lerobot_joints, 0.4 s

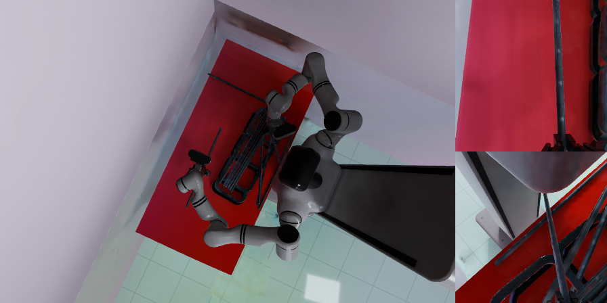R joints 38 79 -115 -119 -94 -98 112, 165 -153 111, -21 20 -96, 68 73 0, 12. L joints -64 -88 112 58 106 93 -127, 398 148 113, -2 -16 -99, -100 -3 2, 11. Camera 302 68 1326, 2 -4 -100, -91 -42 0
{"right_j1.pos": 38.2, "right_j2.pos": 78.9, "right_j3.pos": -115.5, "right_j4.pos": -118.6, "right_j5.pos": -94.1, "right_j6.pos": -97.8, "right_j7.pos": 111.6, "right_grip.pos": 18, "left_j1.pos": -64.1, "left_j2.pos": -87.7, "left_j3.pos": 111.8, "left_j4.pos": 58.2, "left_j5.pos": 106.0, "left_j6.pos": 92.9, "left_j7.pos": -126.6, "left_grip.pos": 17}

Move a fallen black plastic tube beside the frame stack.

{"right_j1.pos": 38.2, "right_j2.pos": 78.9, "right_j3.pos": -115.5, "right_j4.pos": -118.6, "right_j5.pos": -94.1, "right_j6.pos": -97.8, "right_j7.pos": 111.6, "right_grip.pos": 0, "left_j1.pos": -64.9, "left_j2.pos": -90.1, "left_j3.pos": 112.7, "left_j4.pos": 52.8, "left_j5.pos": 107.6, "left_j6.pos": 89.2, "left_j7.pos": -123.4, "left_grip.pos": 0}
